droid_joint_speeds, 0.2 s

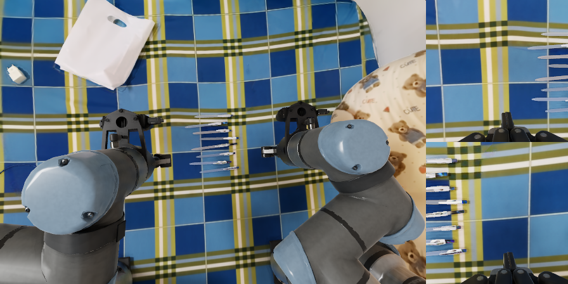R joints -58 -75 -130 -63 89 33, 371 -239 161, 3 0 -100, -3 -100 0, 0. L joints -101 -77 -121 -64 91 -10, 378 101 220, 12 -1 -99, -3 -100 1, 1. Camera 355 -28 734, 10 -6 -99, -9 -100 5

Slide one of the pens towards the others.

[-0.01, 0.00, 0.00, 0.01, 0.00, -0.02, 1.00, -0.32, -0.49, 0.15, 0.15, -0.03, -0.29, 1.00]
